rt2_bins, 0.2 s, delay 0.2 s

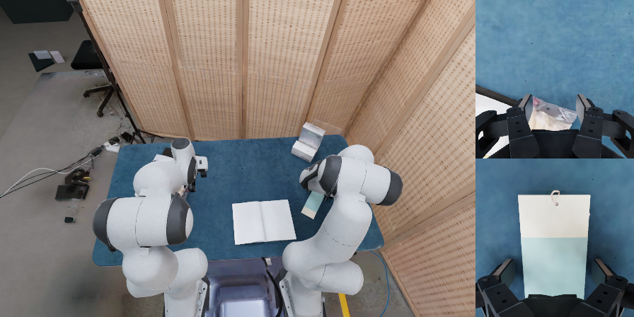R 427 -415 7, -2 1 -100, -56 -83 0, 85. L 430 230 149, 0 0 -100, -99 -10 0, 50. Camera -169 29 1227, 57 -2 -82, -3 -100 0

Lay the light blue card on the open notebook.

0 128 128 128 128 128 128 1 128 128 128 128 128 128 105
